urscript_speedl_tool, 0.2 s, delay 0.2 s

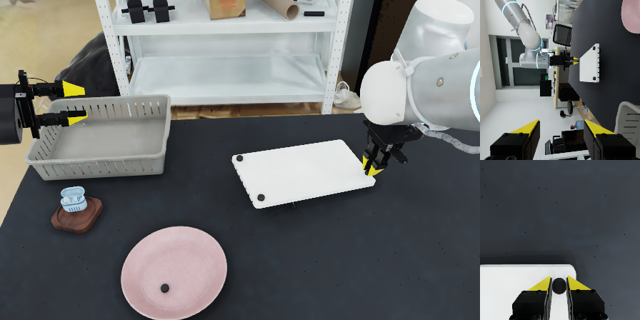R 287 656 642, -13 99 -3, 34 1 -94, 15. L -311 446 622, 93 17 33, -17 98 -5, 46. Camera 704, -1 70 72, 100 1 0

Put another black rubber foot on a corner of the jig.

speedl(in_tool([0.001, 0.000, 0.005, -0.03, -0.01, -0.03]), a=5) # right
rq_move(173) # right
speedl(in_tool([0.000, 0.000, 0.000, 0.00, 0.00, 0.00]), a=5) # left
rq_move(118) # left
